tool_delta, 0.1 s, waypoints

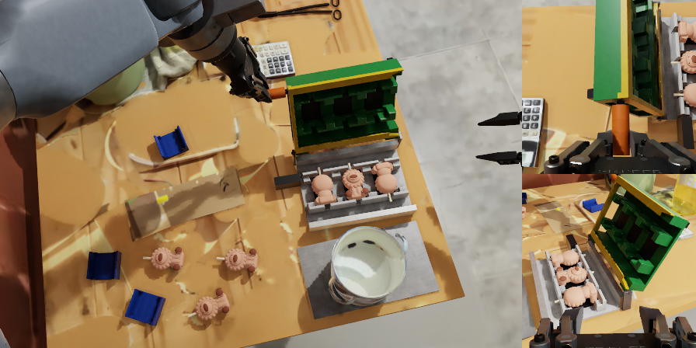R 302 738 325, -83 53 17, 20 0 98, 55. L -40 717 409, 34 94 5, 15 -1 -99, 17. Camera 868, -7 93 35, 100 7 0

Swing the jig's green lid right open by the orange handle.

R500499500499500501499 L498485506501499500483
